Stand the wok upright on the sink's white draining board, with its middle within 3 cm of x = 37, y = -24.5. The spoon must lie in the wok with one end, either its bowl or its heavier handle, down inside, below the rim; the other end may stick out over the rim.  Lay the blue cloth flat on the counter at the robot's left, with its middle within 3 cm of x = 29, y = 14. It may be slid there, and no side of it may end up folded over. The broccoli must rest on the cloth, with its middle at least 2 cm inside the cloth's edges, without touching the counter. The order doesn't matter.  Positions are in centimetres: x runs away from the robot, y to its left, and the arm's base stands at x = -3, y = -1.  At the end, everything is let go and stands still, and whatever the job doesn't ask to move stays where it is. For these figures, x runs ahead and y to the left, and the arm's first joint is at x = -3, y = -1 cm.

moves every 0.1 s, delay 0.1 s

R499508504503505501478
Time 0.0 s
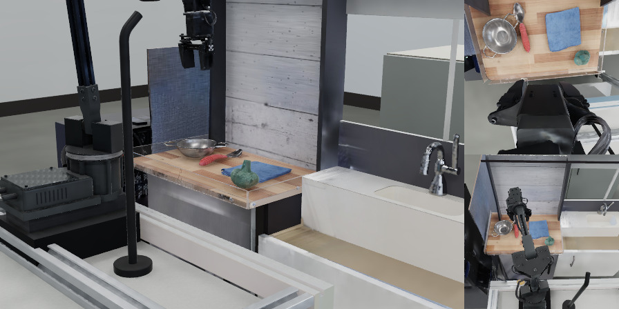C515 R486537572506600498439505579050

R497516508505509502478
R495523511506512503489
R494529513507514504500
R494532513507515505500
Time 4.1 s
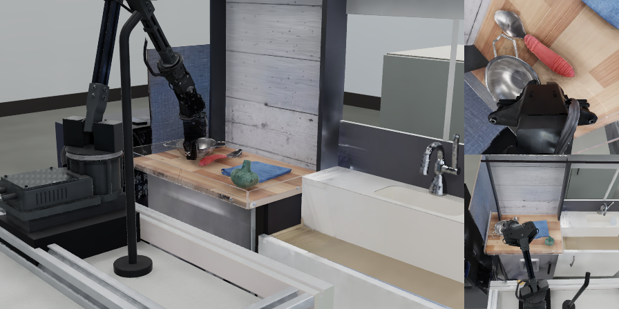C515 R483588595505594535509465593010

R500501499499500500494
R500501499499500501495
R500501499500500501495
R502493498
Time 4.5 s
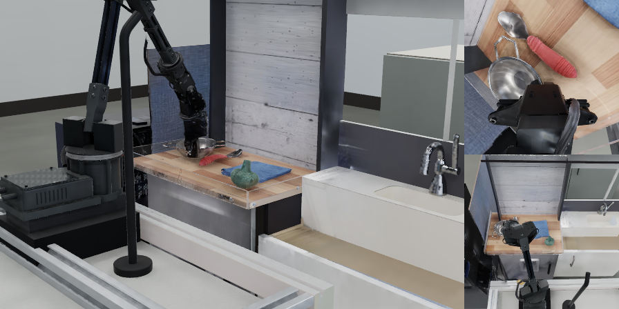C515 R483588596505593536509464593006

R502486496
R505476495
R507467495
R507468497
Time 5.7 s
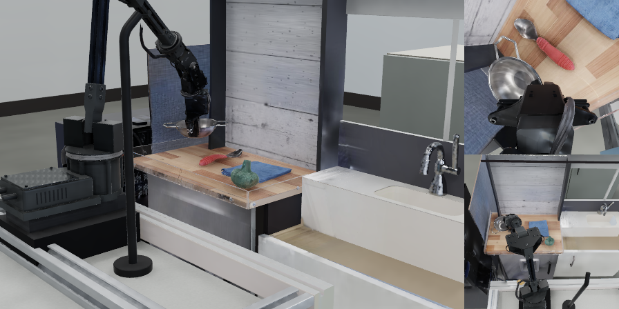C515 R484576594504593535508464593006

hold
hold
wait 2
R506500491
R513500482
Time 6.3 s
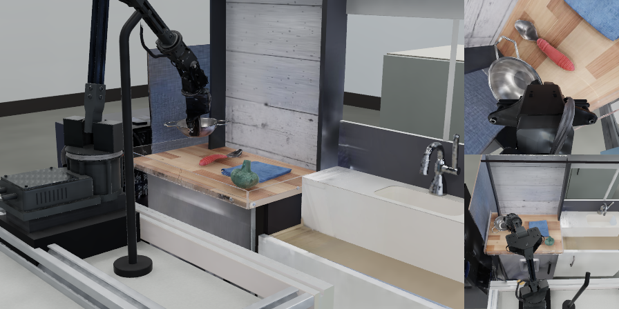C515 R485575593504593536507464593006

R520500474
R523500469
R524501467
R516500478500503500495
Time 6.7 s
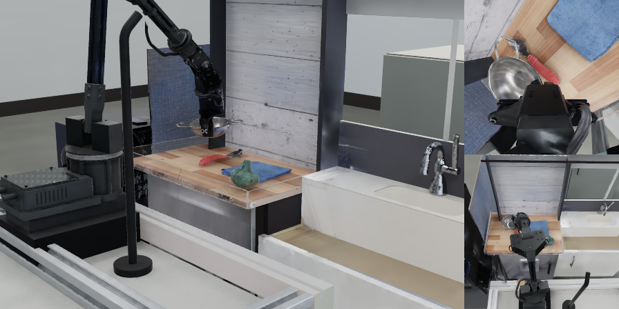C515 R493574585505593536505463593006

R515500478500503501495
R518501473
R523501468
R516501477500503501495
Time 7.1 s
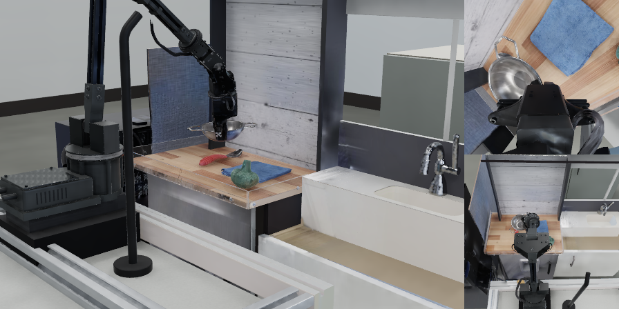C515 R501574574505593536505464593006

R516501477
R518501474
R523501468
R515502477500503501495
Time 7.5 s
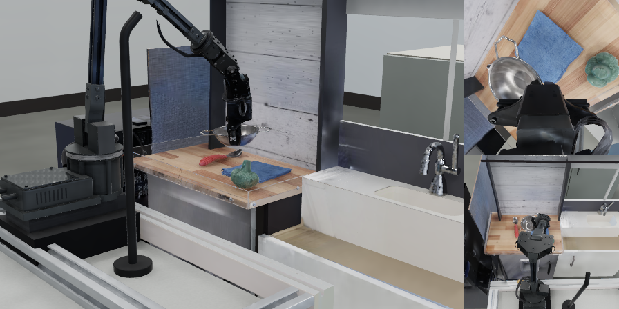C515 R507574564505594535505465593006

R515502477500503501495
R519502474
R524502470
R517503479500503501495
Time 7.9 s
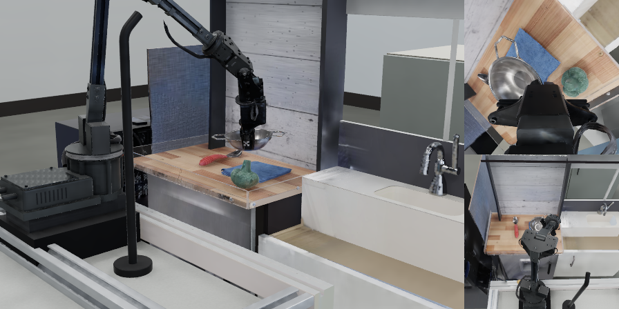C515 R513573556505594534506465594006

R517503479500503501495
R521502476
R526502471
R517503479
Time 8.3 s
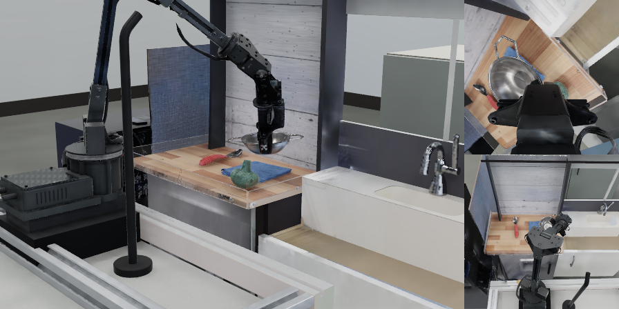C515 R521573547505594535507465593006

R518504480
R523503478
R528503474
R518504481
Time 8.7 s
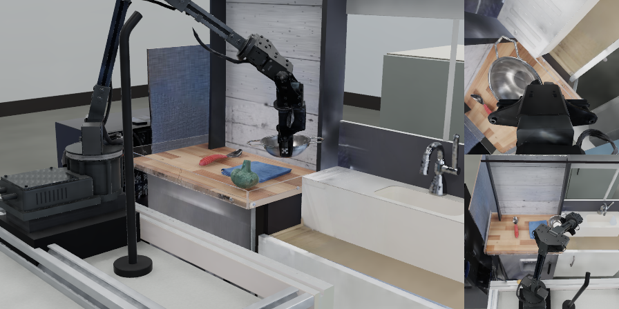C515 R530572539506594535508465593006

R520504485
R527503486
R533504483
R520506488
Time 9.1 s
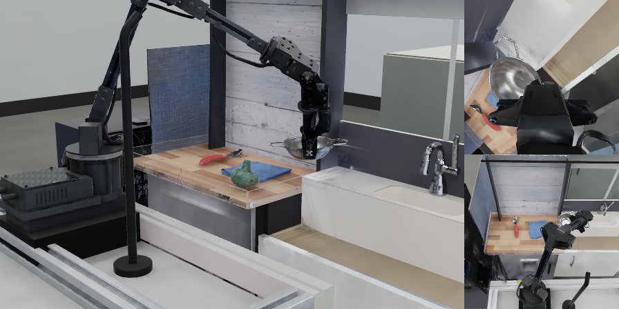C515 R540572533506594535509465593006

R522508492
R528507494
R529508495
R518509496
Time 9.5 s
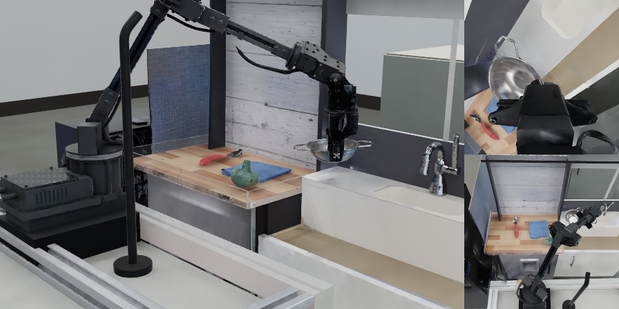C515 R551572530506594535507465593006

R511515497
R508517499
R506517499
R504514499
